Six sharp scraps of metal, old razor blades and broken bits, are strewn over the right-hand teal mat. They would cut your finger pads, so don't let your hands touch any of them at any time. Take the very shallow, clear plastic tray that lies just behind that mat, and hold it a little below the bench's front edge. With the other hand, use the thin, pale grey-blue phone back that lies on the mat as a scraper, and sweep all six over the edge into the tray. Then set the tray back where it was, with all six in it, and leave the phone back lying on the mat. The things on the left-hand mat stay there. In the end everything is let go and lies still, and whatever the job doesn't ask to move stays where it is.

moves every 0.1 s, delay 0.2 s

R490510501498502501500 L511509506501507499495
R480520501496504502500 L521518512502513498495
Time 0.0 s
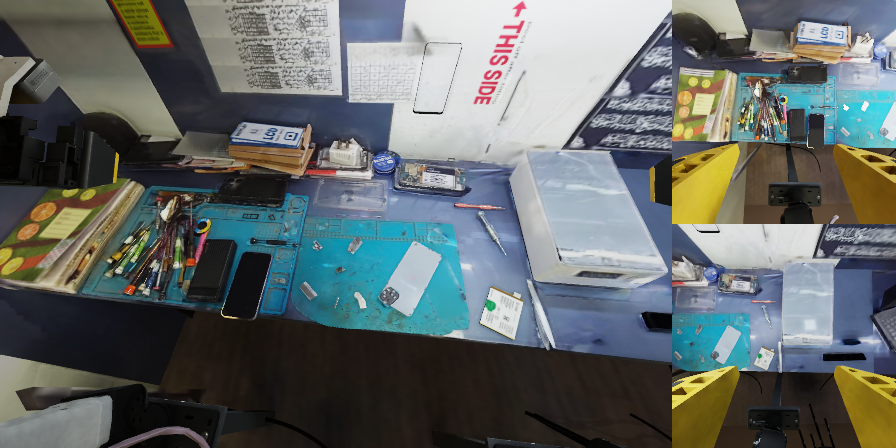C557 R593564295504589545600500491094 L413563314504589546600500491094

R480519501496505502500 L523517511502514498500
R480517500497508501500 L527516510502517497495
R479517501498510500500 L531517513504519496495
R482515500498509501500 L528515510503517496500
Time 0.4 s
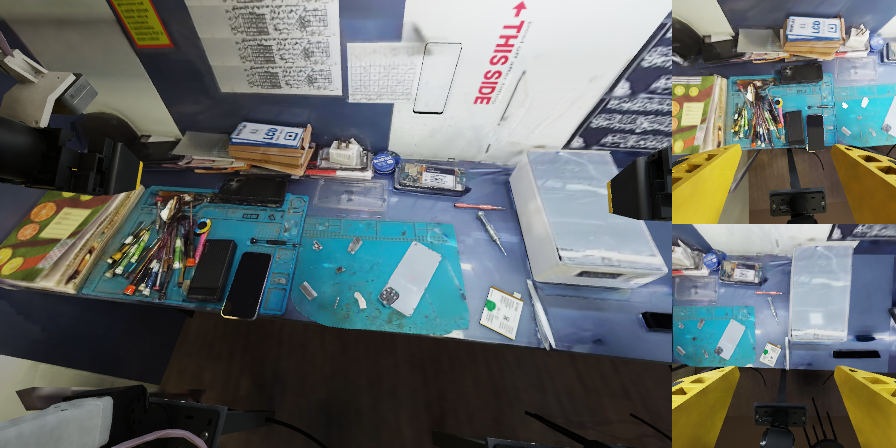C557 R586571296502592539600502491094 L418570319509589545598500480087

R483516500498511501500 L530517509502518495494
R480518501498511501500 L532518513503520495494
R482516500498510501500 L529517511502518495500
R482518501497511501500 L530520511501519495495
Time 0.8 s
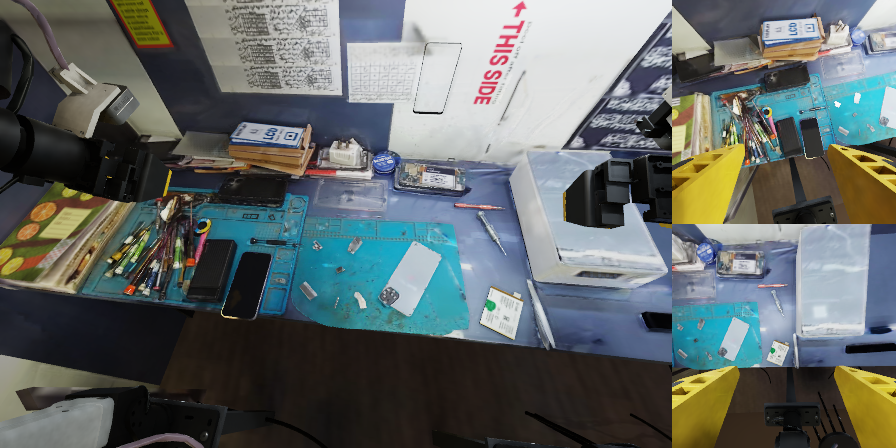C557 R577579296502594534599503486094 L426576324519587546593498464080

R480521503497511501500 L533520513503521495495
R482520503497509501500 L529517511502518496500
R482522503496510501495 L531520510501519495494
R479523504496510501495 L533520512503521495494
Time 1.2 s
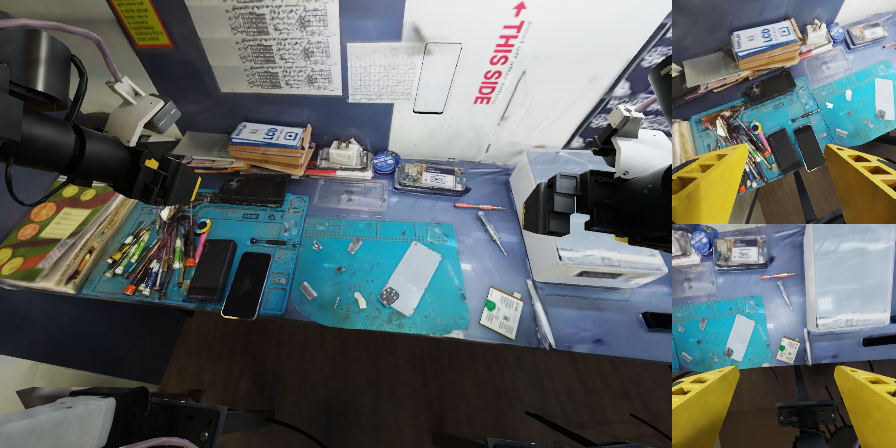C557 R570585296502596529598504480094 L435584328530586542585496448076

R482520503496509501500 L529517510502519495500
R481522503495510501500 L530519509501519495495
R478523504496510501500 L533519512503521495495
R481521504497509500500 L530517509502519495500
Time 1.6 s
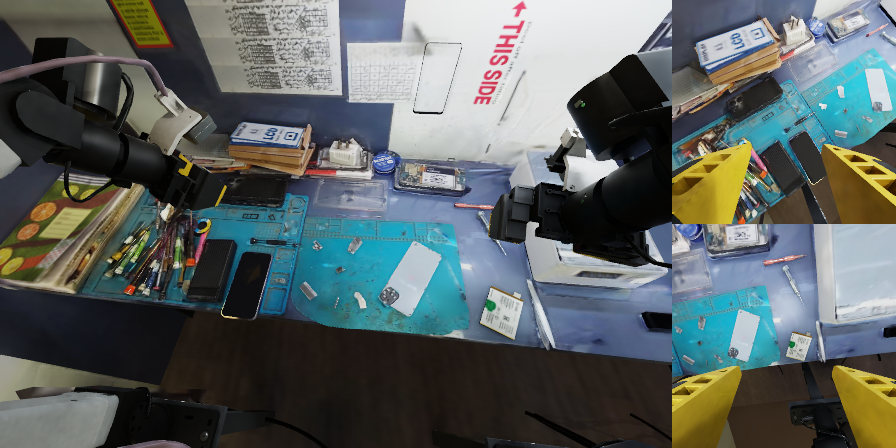C557 R563592297502597523596504473090 L442591333538584539576495435068

R480523502496509500500 L531520508501520495494
R478524503496510501500 L533519511503521494495
R481521503496508501500 L530516509503518495500
R480523502495509501500 L531516509502519494495
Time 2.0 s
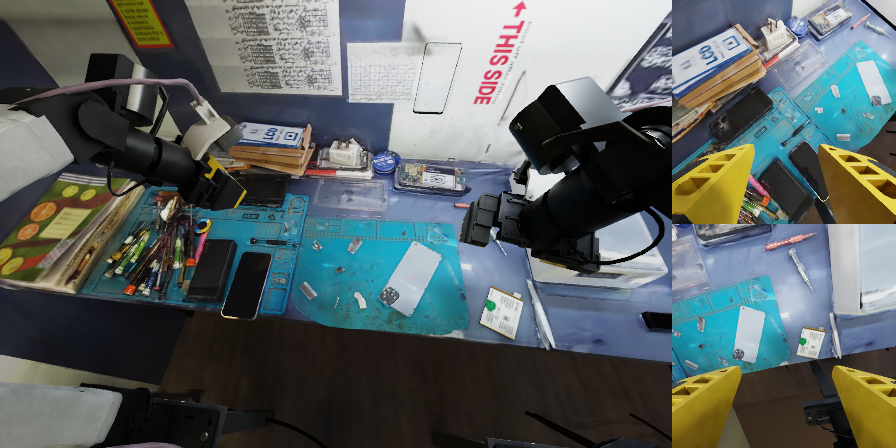C557 R555599298502598518594504467090 L451598338547582532563495422061

R476524503496509502500 L533515512503521494495
R478522502496508502500 L530512512504519494500
R477524501495508502495 L532509516506520493494
R474525501495509502494 L534505520508521492494
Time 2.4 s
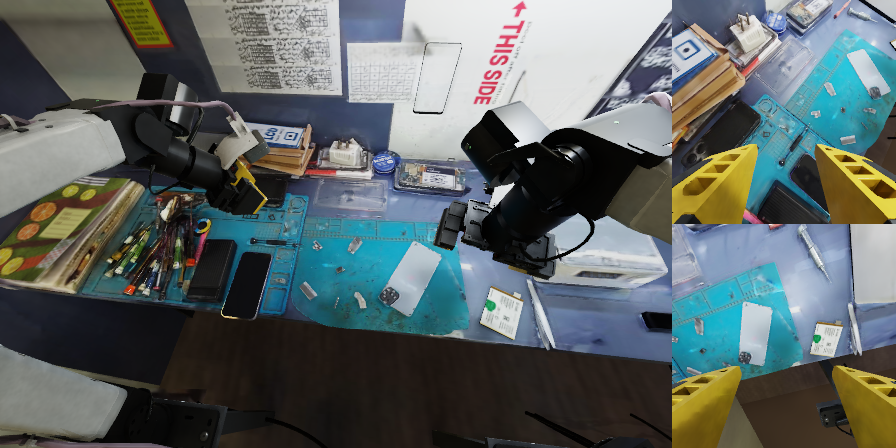C557 R548607299503599512592502461090 L459609340553582521548491413056

R476522501496508502500 L531503518507519493500
R474522501495508503500 L532507516506520493495
R472522503495509504500 L535507518507521492495
R475519503496507504500 L531504516506518492500
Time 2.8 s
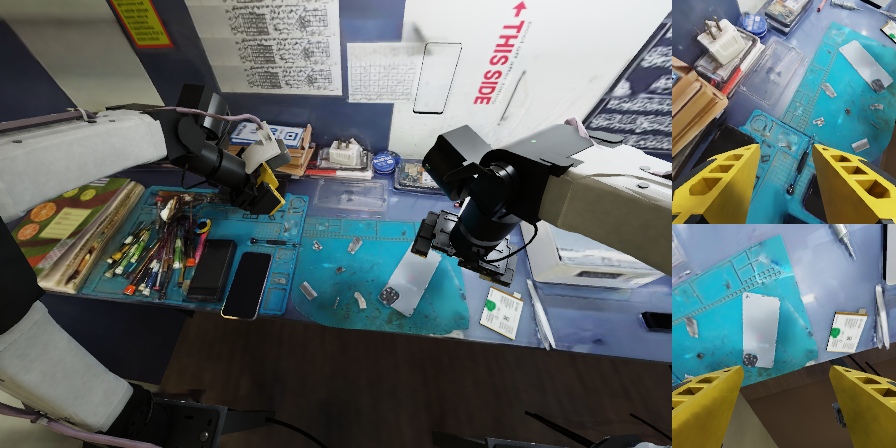C557 R541614299503600507590500455085 L466615345559580514532493406049

R473519505497507504500 L532508514505519493494
R471517508498508504500 L534509517505521492494
R474515507498507504500 L531506516505519492500
R478515506499506504500 L529511512505518492495
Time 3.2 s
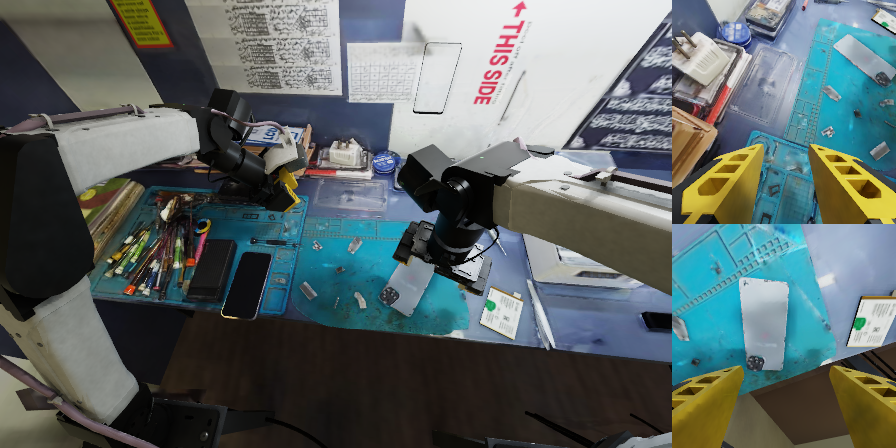C557 R534623298502600500587498450085 L475621350563578505515494401041

R482512507501505504500 L526509511505516492495
R484512506500503503500 L526509512505515493500
R488511503499503502500 L522506509504513493500
R491511503 L517505506504509494500
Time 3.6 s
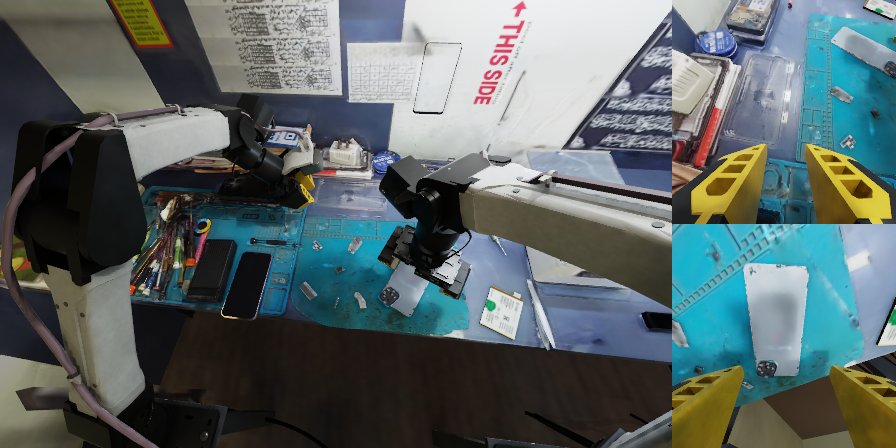C557 R529628299500600498584499447085 L482628354565576497500496400037

R492509504 L513504504503506494500
R494509502 L510504503502504494500
R496510499 L510504503502503494500
R497510498 L509504502501503495500
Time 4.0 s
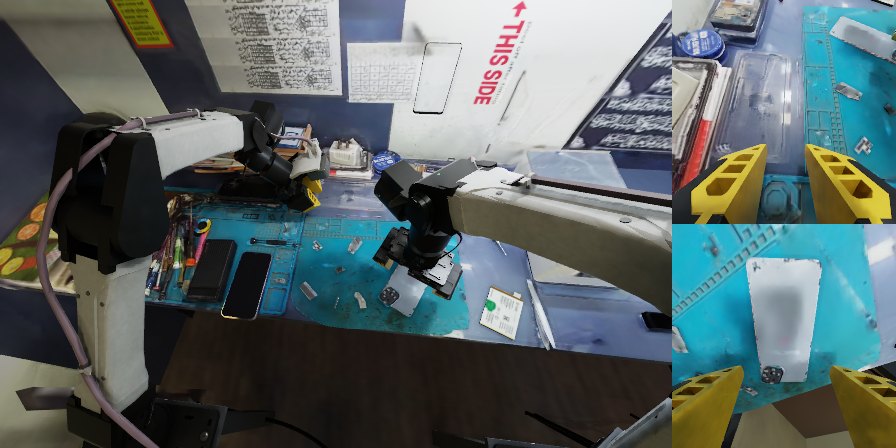C557 R527631301498600498584501445085 L484632355565575494494497400037

R497511497 L508506499500503495500
R497511497 L508508498499503496500
R497511497 L508509498499503496500
R498508497 L508506497498503496500
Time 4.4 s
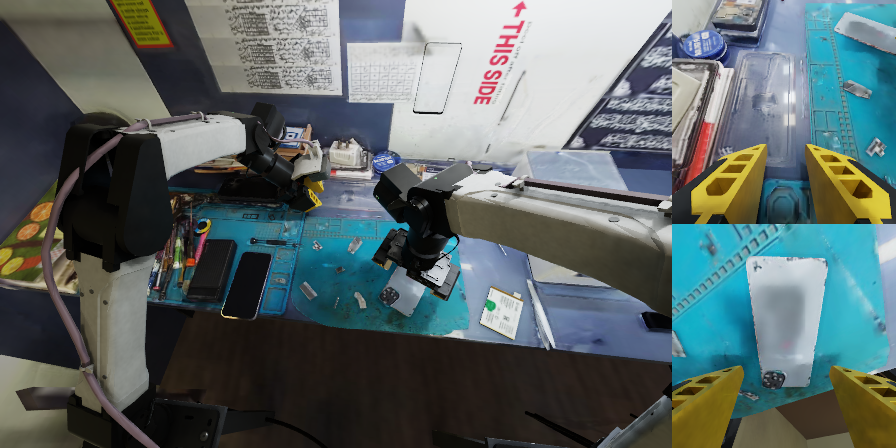C557 R527633301498600499584501445085 L485633356566575495493500400037

R498506498 L508503497499502496500
R497504498 L508500498499502496500
R497504498 L507498498499502495500
R497504498 L507499497499502496500
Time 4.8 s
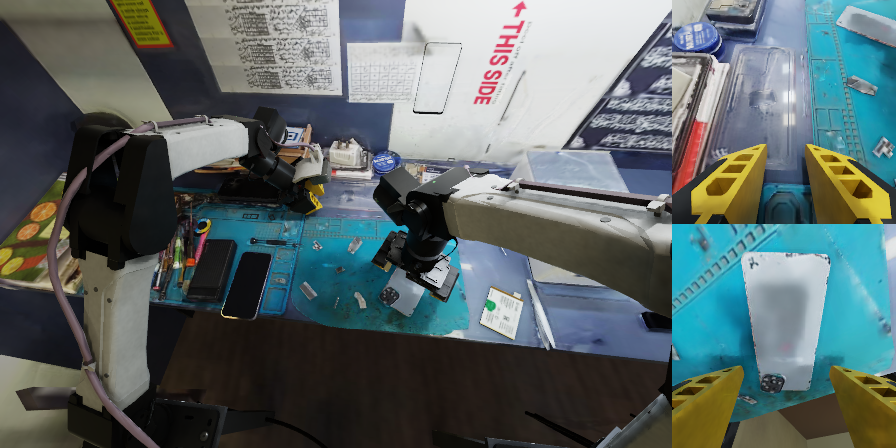C557 R527634300498600498584500445085 L485635356566575495493499400037

R497504498 L507499497499502496500
R498504498 L506499498499502496500
R499502499 L504500499499501497500
L502499500
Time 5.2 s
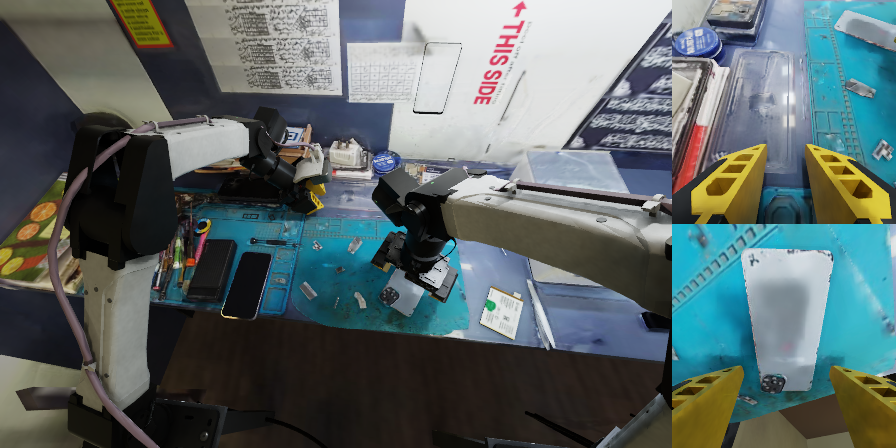C557 R527634300498600498583500445085 L486635355568573493492498400037

L501498501
L501498502
L500498502
L500499502
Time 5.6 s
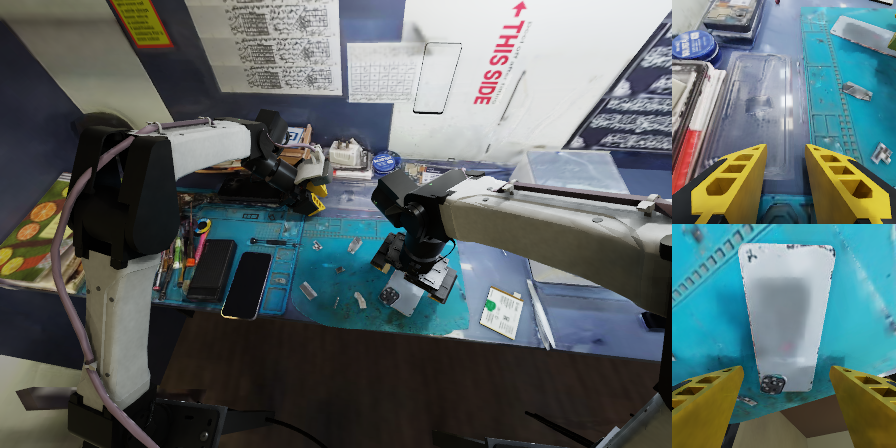C557 R527635300498600497583500445085 L487635355569572492491497400037

L500499502
L500499502
hold
hold
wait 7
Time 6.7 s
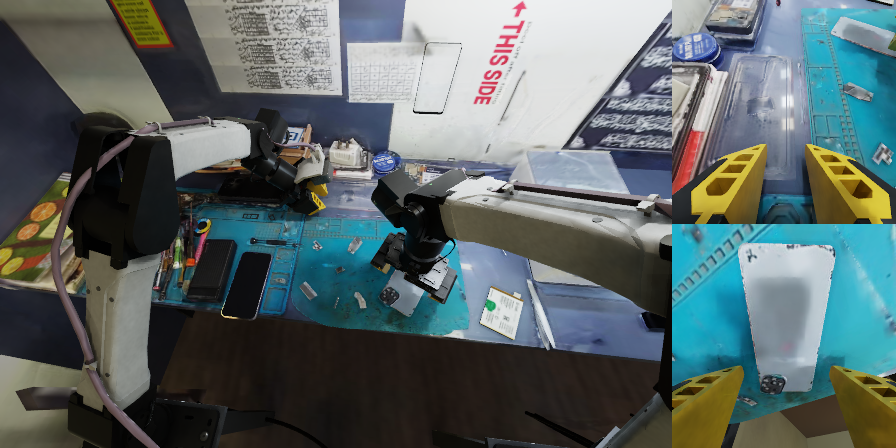C557 R527635300498600497583500445085 L487635355569572493491498400037

R503500502 L499500502500501501500
R505500504500501500500 L499500505500503501500
R505503503 L499501504
R504506503 L498503501
R504508503 L497506498
R505509501 L497507498
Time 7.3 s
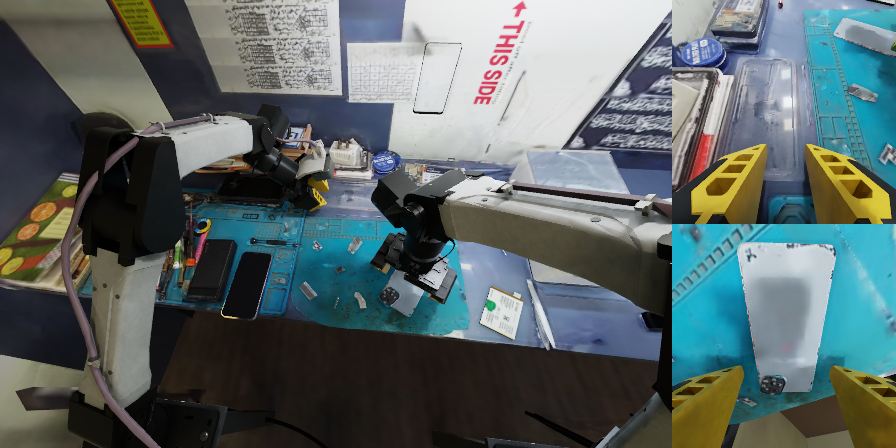C557 R526635300498600498583501445085 L488634358569572492489500401037

R506509499 L497509497
R506509500 L497511496
R506509500 L497511496
R506509500 L497512496
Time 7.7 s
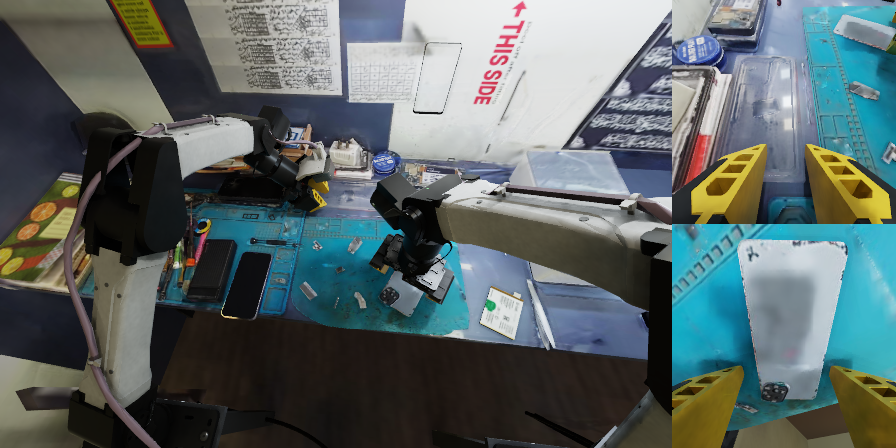C557 R526637301498600498583501445085 L487636357569572492489499401037

R506506499 L497511495
R506504500 L497510494
R506503500 L496510494
R506503500 L496509494
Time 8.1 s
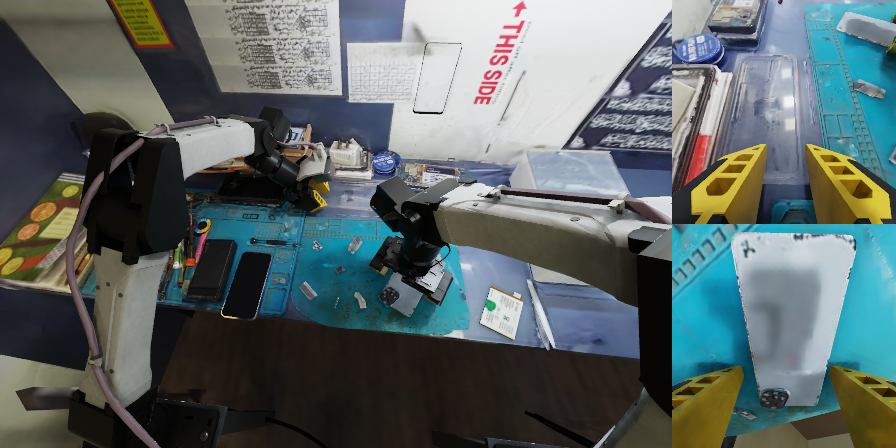C557 R526639301498600498583501445085 L488636358569572492489500401037

R506503500 L496509494
R506503500 L497508494
R506503500 L497508494
R505503499 L498506495
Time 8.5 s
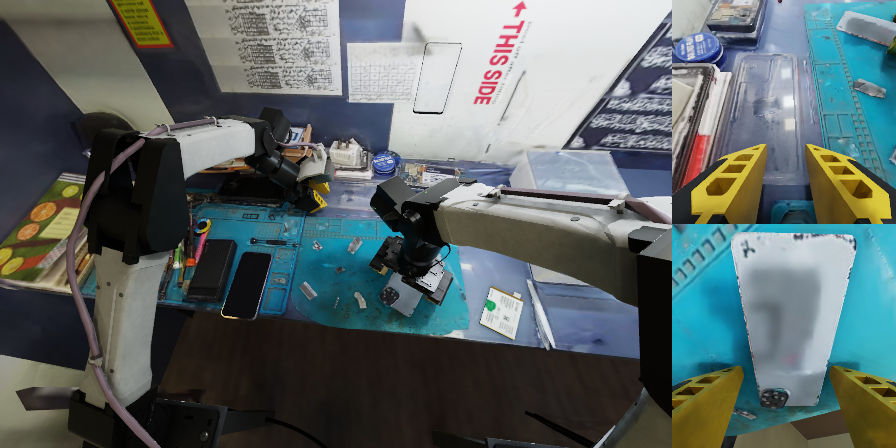C557 R526639301497600498583501445085 L488637358569572492488500401037

R505503499 L498504497
R506503499 L499502499
R506503499
R505503499
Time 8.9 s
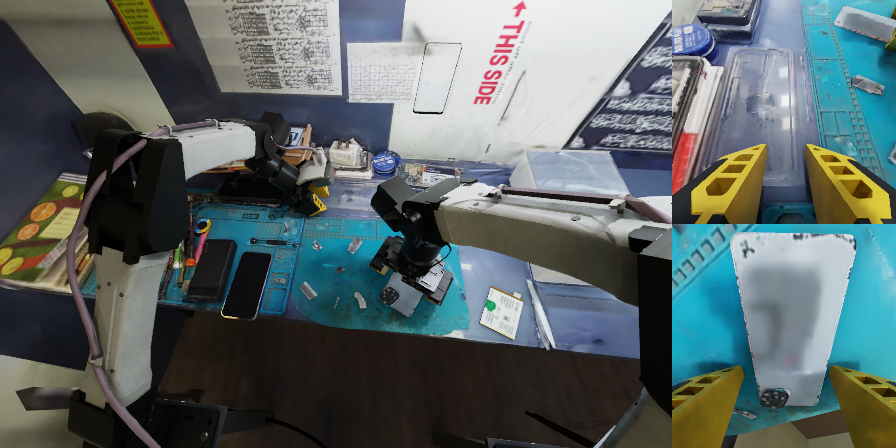C557 R526639301497600498583501444085 L487638357568572491488499401037

R505503499 L499502499
R506503499 L499504499
R506503500 L500504499
R505503499 L500503499
R506503499 L499503499
R506503499 L499503499
R505503499 L499503499
R505503499 L499503499
R506503499 L499503499
R506503499 L499503499
R505503499500500499489 L499503499500499500488
R506504499500500499489 L499503499500499500488
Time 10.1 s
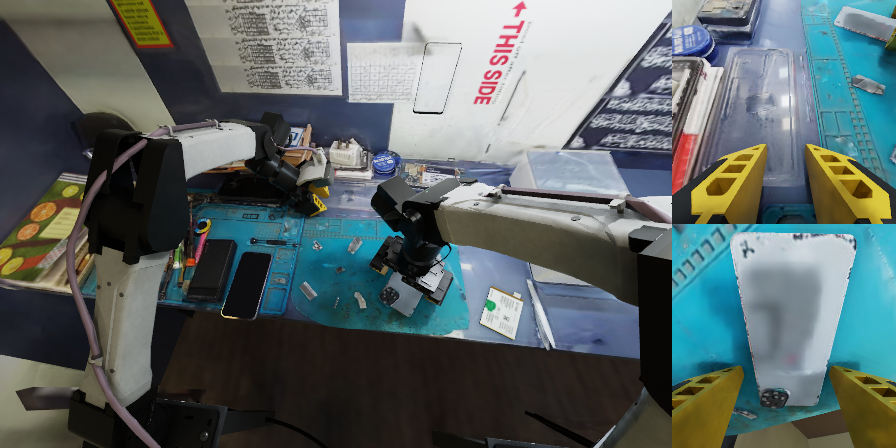C557 R526639301497600498583501444085 L487638357569572491488499401037

R505504500500500499486 L498503497498499501483
R504504500500500499491 L497503496498499503488
R503504500500500499488 L496503498498499503487
R503503500500500499491 L496503499499499504492
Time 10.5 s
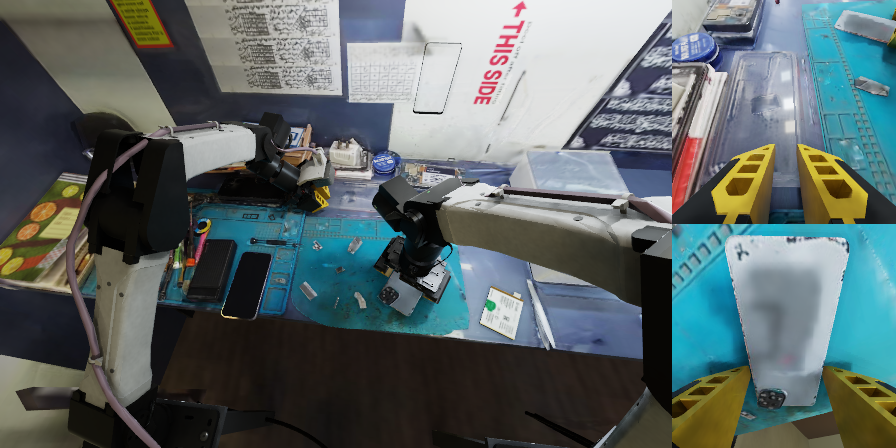C557 R527639301497600498583501444068 L488638357571570491487501401015

R503503500500500499480 L496504500500499504491
R503503500500500499481 L496503501500499504500
R503503500500500499481 L496503501500499503500
R503503500 L496503501500499503500
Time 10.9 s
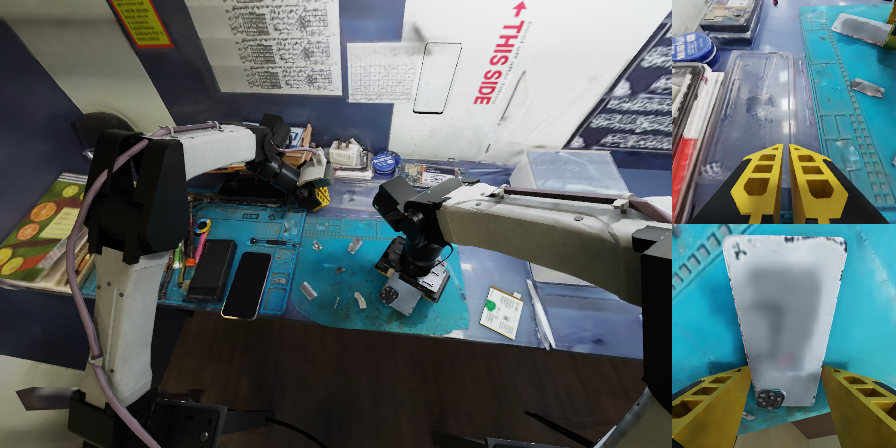C557 R527639301497600498583501444067 L488638357571570491487500401004

R503503500 L497503501500499503500
R503503500 L497503501500499503497
R503503500 L497503501500499503497
R503503500 L497503501501499503497
R503503500 L497503501501499503497
R503503500 L497503501500499503497
R503503500 L496503500500499503497
R503503500 L497503501501499503497
R503495500 L497496501500500503497
R503487499 L497489500500500503497
R502476500 L497476502501500503497
R502465501 L499465504
R497458508504500502490 L500456507504499501497
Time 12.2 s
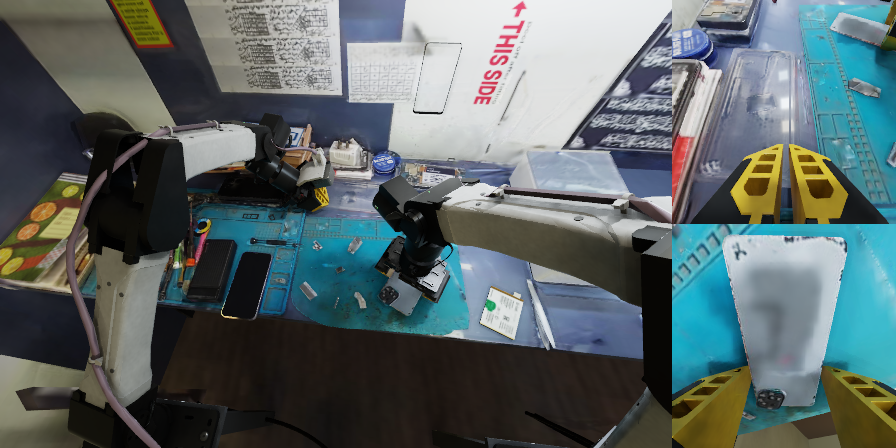C557 R528638299499600495583498444067 L487638355570571488488496401004

R494453514507500504490 L502448511507500499497
R494455516508500504490 L503447508509500497497
R495460515507500504490 L506446505510500495497
R501467527511496502490 L507448494510500493497
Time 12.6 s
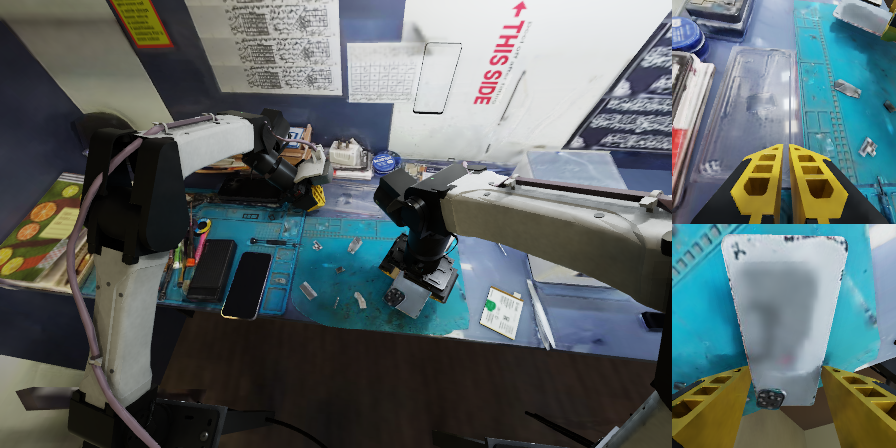C557 R529631298501600492583495444067 L485635354564575485489490401004

R507472539516491501490 L507453481507500492497
R509475540517490500490 L507460482506501492497
R511477540517489498490 L509464476505501492497
R511477540517488497490 L510467470506501492497
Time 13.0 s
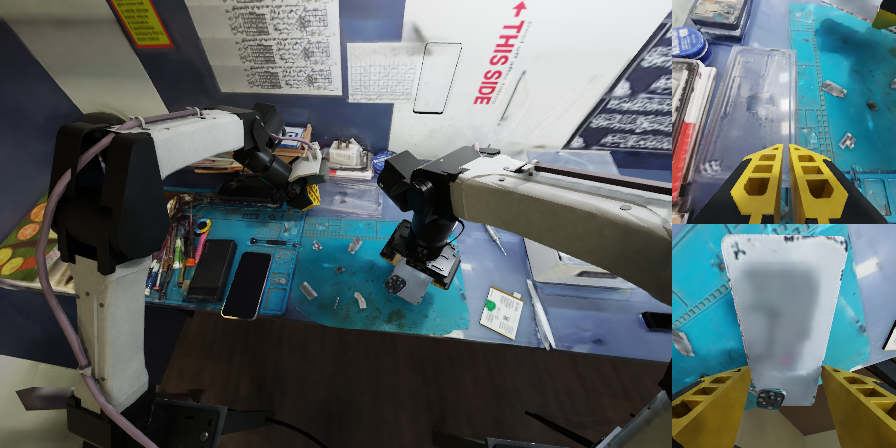C557 R530628305500600500585500447067 L483630348563577488490493401004

R512476543518487497490 L510467462505501492497
R510478533515490497490 L511465475506501491497
R510478532514490496490 L511466475505500491497
R510478536515490496490 L510469471505500491497
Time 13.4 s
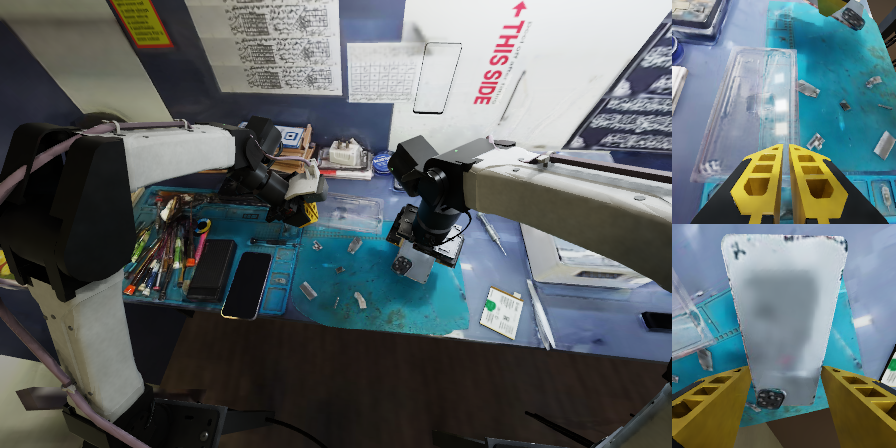C557 R534627314501599512590504456067 L483630336563577488490493401004

R513478541517489496490 L509471462504501492497
R511479532514491496490 L511470474504501492497
R511480530513490496490 L510471475504501492497
R511481533513489496490 L509473471505500491497
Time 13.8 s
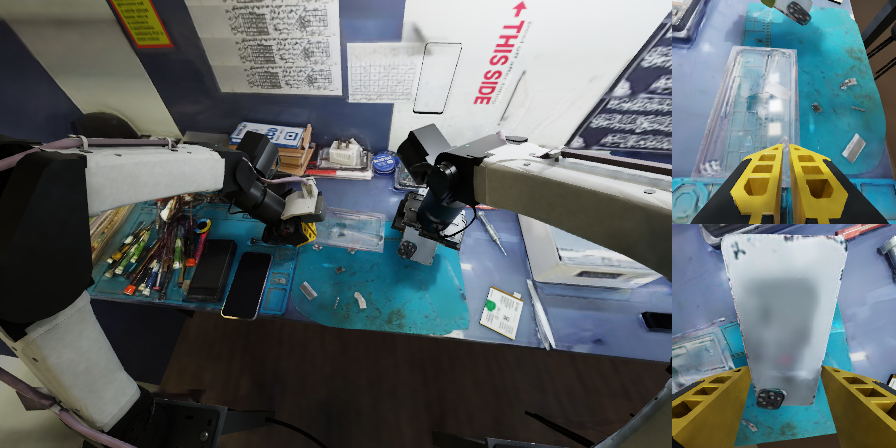C557 R537626324502597524593507464067 L482629325563577489490494401004

R514481537515489495490 L509474462504500492497
R512484527511491495490 L510472474504501491497
R511487526510491494490 L510473475503501491497
R510488529511490494490 L509476471504500491497
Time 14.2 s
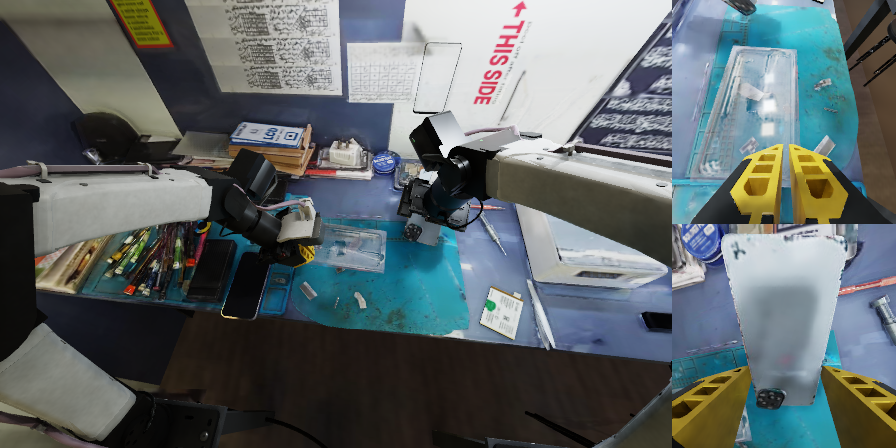C557 R540624333500593536596509474067 L482628313563577490490495401004

R513488535513489494490 L509477461503501492497
R511490525509492494490 L511476474503501492497
R499492523508492494490 L510477475503500492497
R485492526509492495490 L509479471503500492497
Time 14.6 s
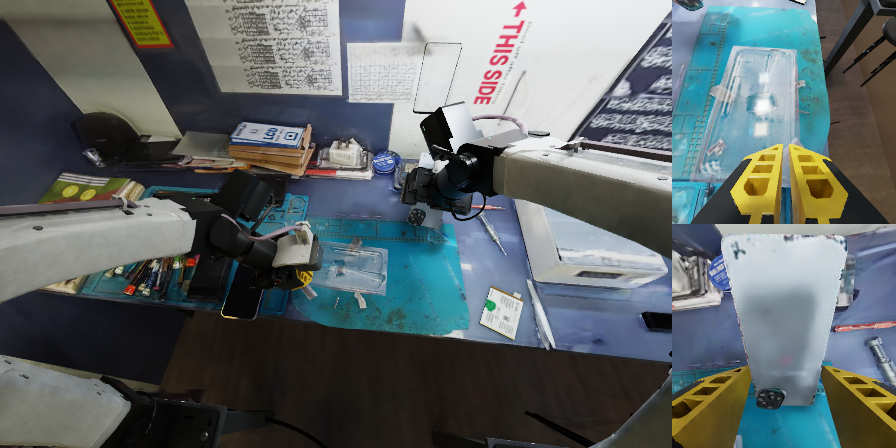C557 R543623342500589546598509483067 L481628302563577491490496401004

R477490532511491495490 L508480460502501492497
R480485525510493496490 L510479474502501492497
R471483522509494497490 L509480474501500492497
R465482522509495497490 L509481470502500492497
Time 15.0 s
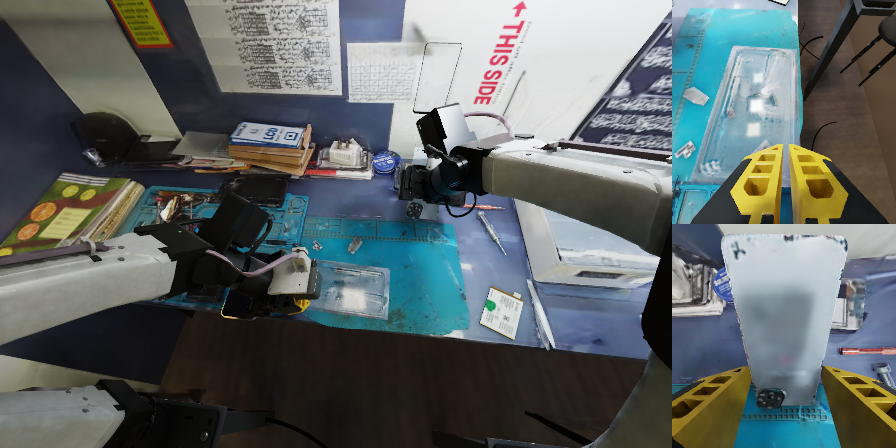C557 R540626348499586551599506490067 L480627291563577492490497400004

R456483525510495498490 L508482460501500492497
R467485519508496498490 L509481473501500492497
R468484520508497499490 L508483473500499493497
R466483522509498499490 L508484469501499493497
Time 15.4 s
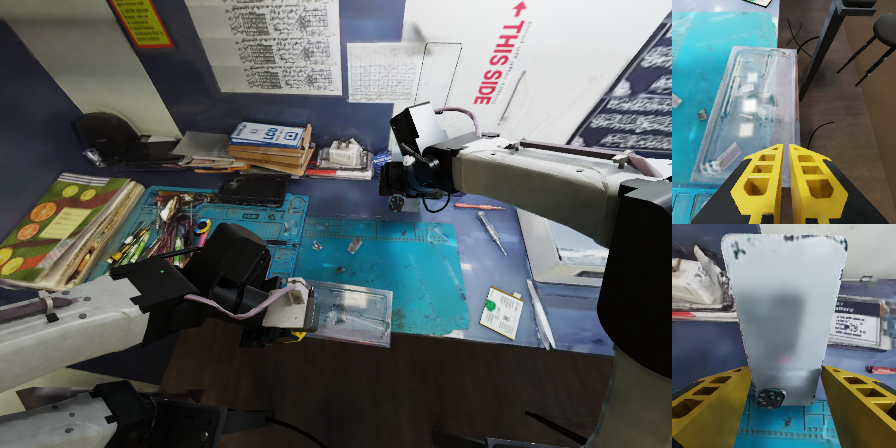C557 R529626353498584554600505497067 L480627280564577493490498400004

R458484524510497498490 L507484460501500492497
R466485517508497499490 L508483474500499492497
R467485517508498499490 L508490478499498493497
R466483520509498499490 L509496478499499494497
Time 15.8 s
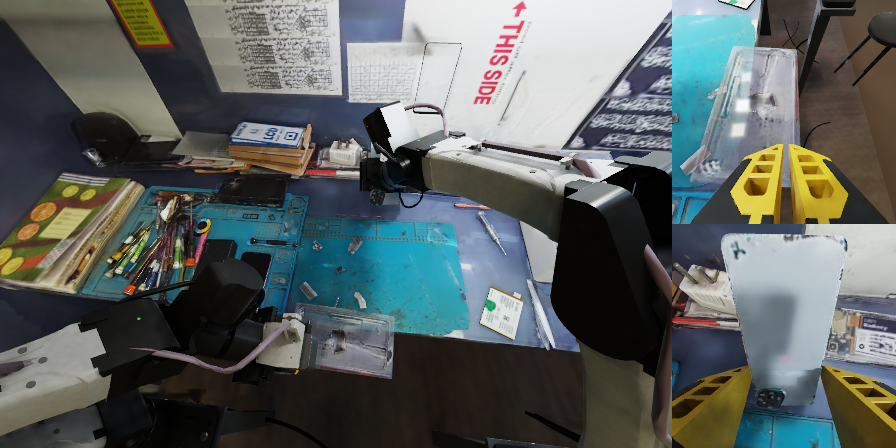C557 R519626358496581558600503502067 L480627269564576494490500401004

R459483523509498499490 L507501471498499494497
R467486515507498499490 L507496481498499494497
R475488501506498499490 L508502493498498494497
R483488493506499499490 L511507502499499493497
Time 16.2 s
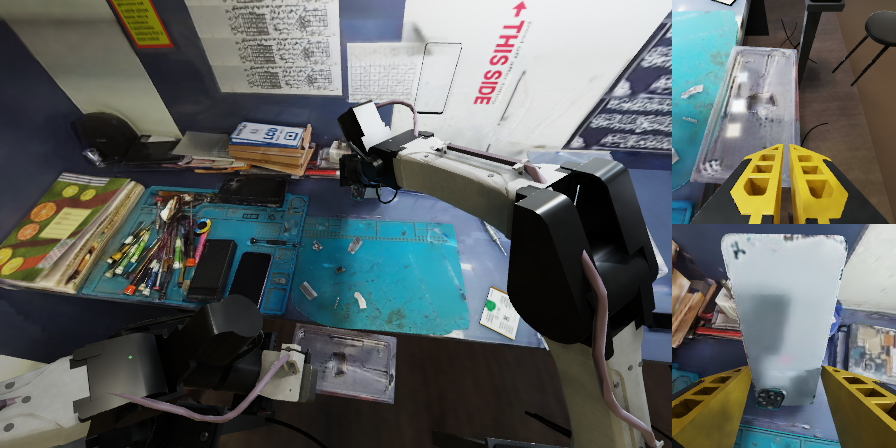C557 R508626363495578563600503505067 L479631261564577494490500400004

R485488490506500499490 L509514500498501495497
R489490489504500499490 L506508497498502497497
R493483489504501500490 L507503497498503496497
R497478491505502501490 L510499499499503494497
